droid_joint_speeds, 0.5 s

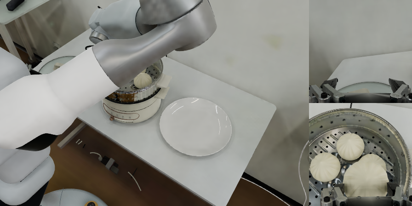R joints 59 60 -99 115 158 -11 49, 479 -56 270, 42 10 -90, 23 -97 0, 68. L joints 108 -75 -33 -119 -5 -3 -20, 366 347 160, 94 27 -22, 22 -95 -23, 90. Camera -96 -581 966, 53 38 -76, 58 -81 0

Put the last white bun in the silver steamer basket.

[-0.38, 0.16, 0.18, -0.05, -0.10, 0.30, 0.23, 0.36, 0.00, 0.00, 0.00, 0.00, 0.00, 0.00, 0.00, 0.00]
